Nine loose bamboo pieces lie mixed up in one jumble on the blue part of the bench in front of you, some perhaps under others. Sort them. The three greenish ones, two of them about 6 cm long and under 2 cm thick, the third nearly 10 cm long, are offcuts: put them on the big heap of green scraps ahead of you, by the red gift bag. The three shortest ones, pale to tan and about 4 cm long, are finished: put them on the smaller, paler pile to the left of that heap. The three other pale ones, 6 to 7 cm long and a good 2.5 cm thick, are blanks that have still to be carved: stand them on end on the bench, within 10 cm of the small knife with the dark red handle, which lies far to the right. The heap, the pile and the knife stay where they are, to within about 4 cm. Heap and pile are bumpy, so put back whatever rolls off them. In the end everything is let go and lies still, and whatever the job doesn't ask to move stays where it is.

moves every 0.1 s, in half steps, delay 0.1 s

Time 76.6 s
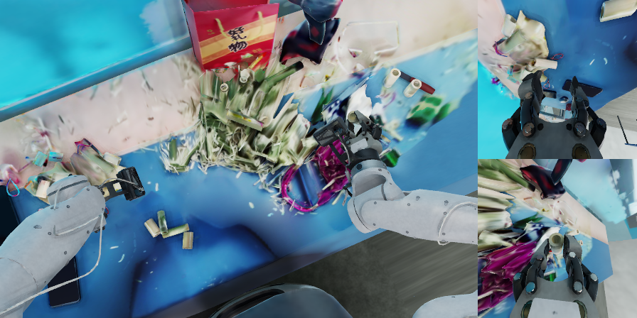C576 R569759340498542591571437531027e632689262 L418766285486598512545517412051e417646225

R565502521503518525490 L550504480510472487495
R558504516502514516490 L540502482504480491500
R559506514503514514490 L540500482506480492500
R565502521503516523490 L549498481511472489500
R556500517502512516490 L541500480506482490500
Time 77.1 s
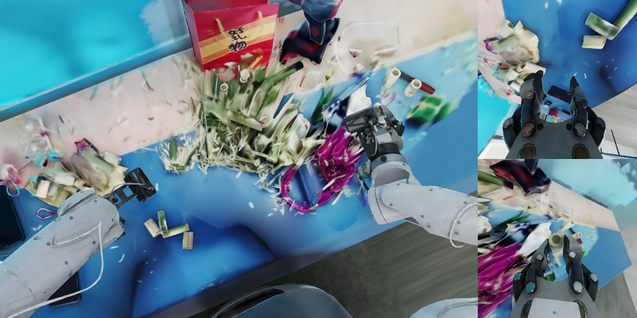C576 R583759345502540592587454518027e636687257 L428767281491598518566519427046e414646222

R556500517503514514490 L540500482508482490500e480510481
R563500520505518524490 L547500481512472488500
R551498517505512515490 L543502479507480488500
R554500516505512515490 L542502483508482490500
R563502520505518524490 L549500481512474488500
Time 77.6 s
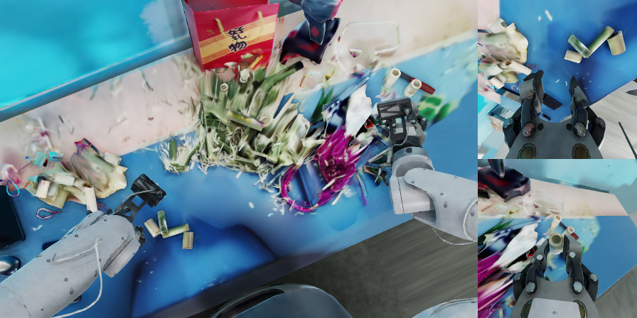C576 R595759349506538592595470506027e638683256 L437766277495597526580519443046e409648217

R556500517505514515490 L543502479507482488500
R551506517505512515490 L541502480509482489500
R561516519506518522490 L546502483514476488500
R554514516505516515490 L542504478507482488500
R544520514505512513490 L538508481507484488500e482536486
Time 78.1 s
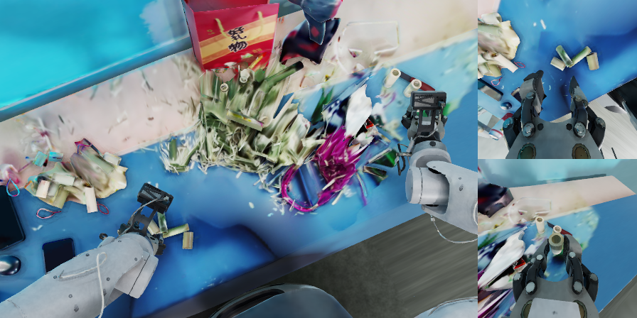C576 R608761353513536592599486492027e638682256 L447766273498594533590516460046e406652215

R541524515506512516490 L536508487511482489500
R543526511503512514490 L538512481507484488500
R529518508502510510490 L528508486504488491500
R522514509504506506490 L524508488505490493500
R513518510502504505490 L524508490505490493500
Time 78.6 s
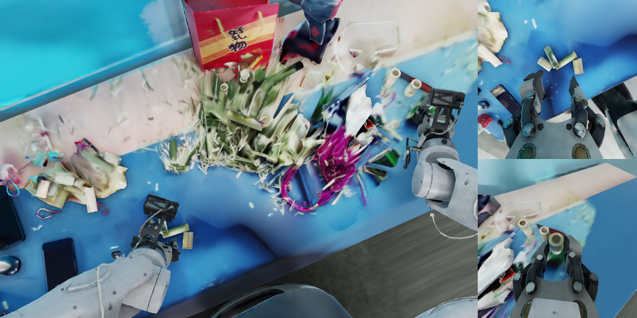C576 R618767356517535592598498482027e637687255 L454768270500591541596511475046e403660212

R511516509 L522510488503490493500
R508514508501502503490 L516506492504492495500
R508512506501502503490e498522490 L514506493504494495500
R507512505501502503490e498520490 L513506495502494494500
R507514503 L511506494502494496500
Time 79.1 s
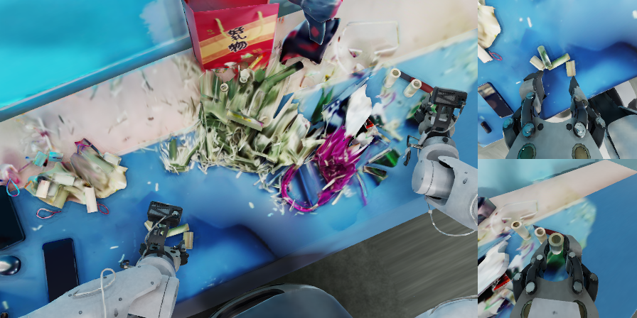C576 R620770358518534592598501480027e636692254 L458770268501590544598507483046e402665212

R507514503501502503490 L513504495503494497500
R505508504 L511504494502496496500
R502504501 L506502496
hold
hold
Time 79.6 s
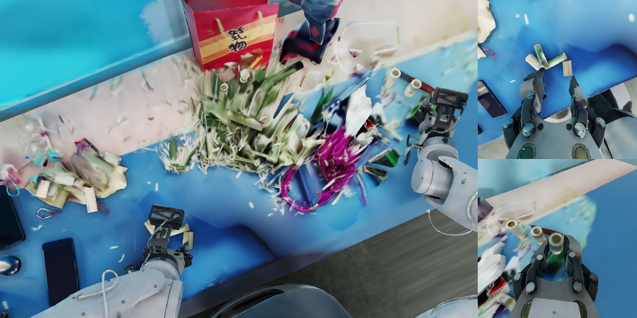C576 R621772359519534592598502479027e635694253 L460771267501589545599506485046e402669211

hold
R501506503 L510504496504494495500
R503512503 L518508492505490493500
R501516503 L521510487503492493500
R499514502 L516506492504494495500
R499510502 L512506492502492494500
R501510503 L514506493502494494500
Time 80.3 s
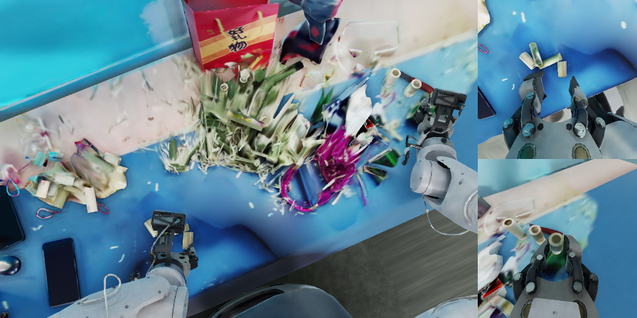C576 R621774359519534592598502479027e635697253 L464772266503587549600501493046e402674210

R501510503 L511506494503494497500e503512503
R501510503 L512506492502494496500e505510504
R499506502 L511504494
L505502498
hold
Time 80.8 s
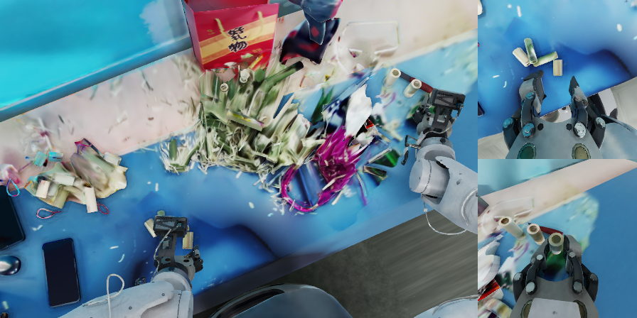C576 R621776360519534592598502479027e634698253 L466773265503586551600499497046e402677210

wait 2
R500502500499500502519 L500526506
R500502500499500502519 L499550513
R499492482500502500516 L499560513
R496484464 L500556511
R491464455 L499542508
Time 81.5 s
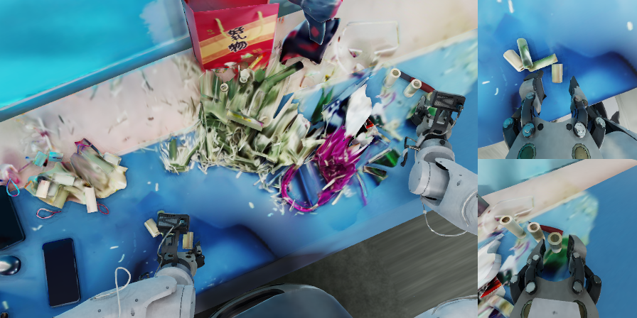C576 R621775358520534592598503478044e635696253 L466782267503586551600499497046e404682212

R491448453 L498532506
R492452466 L500520504
R494448474 L499510502500500500460
R496436474 L500504500500500500460
R494442482 L500502500502500501467
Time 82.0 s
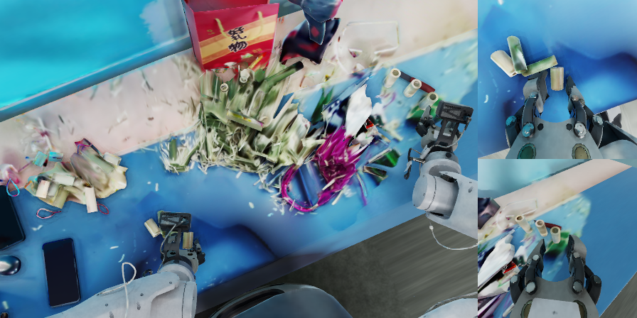C576 R619762347520534592597503477044e638681255 L466787268503586551600498497024e406684213

R496470494 L500480500502500501477e499476508
R499494497 L498462499500500500477e494462508
L498464504500502500477
L497472501
L498474499
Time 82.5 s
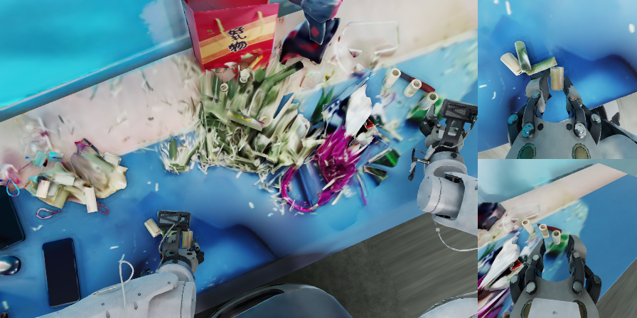C576 R618759347519534592598502478044e638673257 L466781268503586551600498497024e406680214

L497474501
L497478501
L497482501
L499484502e502478510
L497484501e504476510
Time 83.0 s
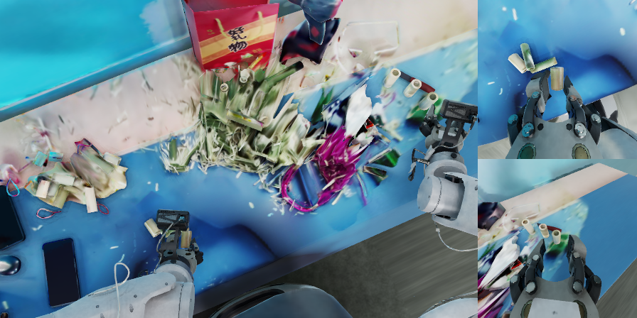C576 R618759346519534592598502479044e638673257 L466776268503586550600498497024e405676214

L500484500
L500486500
L498492499
L498496499
Le503490508
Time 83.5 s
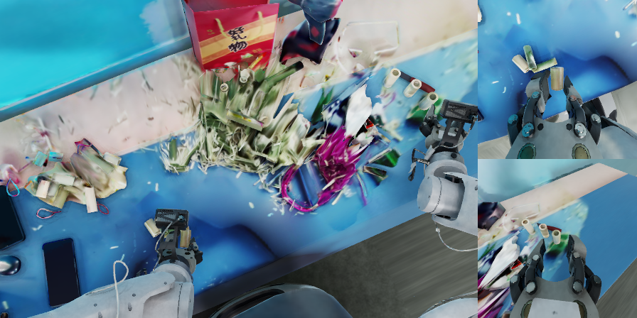C576 R618759346519534592598502479044e638673257 L466774269503586551600498496024e405673215

Le505492509
hold
hold
hold
L475494518500494500490
L451488534500486500490
